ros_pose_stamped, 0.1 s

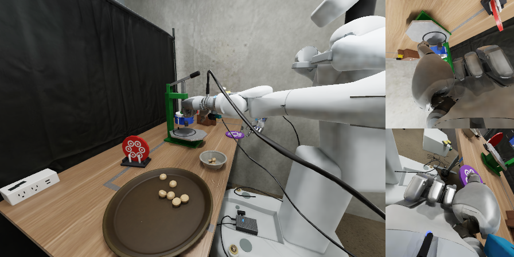R 223 -290 24, 54 84 -10, 12 5 99, 44, tips -24 -130 246, -21 -186 246, -3 -140 142, 17 -141 135, 35 -148 125. L 512 172 227, 38 -32 -87, 92 7 37, 93, tips -73 113 223, -75 225 223, -30 149 127, -9 151 124, 10 157 116. Camera 279 780 407, 33 -88 -34, -94 -35 -1
right_pose: {position: {x: 0.2234, y: -0.2896, z: 0.0242}, orientation: {x: 0.235, y: 0.704, z: 0.650, w: 0.163}}
right_gripper: {position: 0.0435}
right_thumb: {thumb_x: -0.0238, thumb_y: -0.1301, thumb_z: 0.2455}
right_index: {index_x: -0.0211, index_y: -0.1863, index_z: 0.2464}
right_middle: {middle_x: -0.0033, middle_y: -0.1396, middle_z: 0.1417}
right_ring: {ring_x: 0.0168, ring_y: -0.1414, ring_z: 0.1353}
right_little: {little_x: 0.0350, little_y: -0.1476, little_z: 0.1246}
left_pose: {position: {x: 0.5118, y: 0.1719, z: 0.2273}, orientation: {x: 0.681, y: 0.686, z: 0.020, w: 0.255}}
left_gripper: {position: 0.0931}
left_thumb: {thumb_x: -0.0732, thumb_y: 0.1133, thumb_z: 0.2226}
left_index: {index_x: -0.0749, index_y: 0.2246, index_z: 0.2229}
left_middle: {middle_x: -0.0301, middle_y: 0.1493, middle_z: 0.1272}
left_ring: {ring_x: -0.0090, ring_y: 0.1507, ring_z: 0.1236}
left_little: {little_x: 0.0104, little_y: 0.1568, little_z: 0.1159}

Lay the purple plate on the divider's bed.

right_pose: {position: {x: 0.2263, y: -0.2898, z: 0.0156}, orientation: {x: 0.232, y: 0.708, z: 0.647, w: 0.163}}
right_gripper: {position: 0.0425}
left_pose: {position: {x: 0.5117, y: 0.1718, z: 0.2273}, orientation: {x: 0.681, y: 0.687, z: 0.020, w: 0.254}}
left_gripper: {position: 0.0953}
left_thumb: {thumb_x: -0.0732, thumb_y: 0.1137, thumb_z: 0.2227}
left_index: {index_x: -0.0746, index_y: 0.2239, index_z: 0.2231}
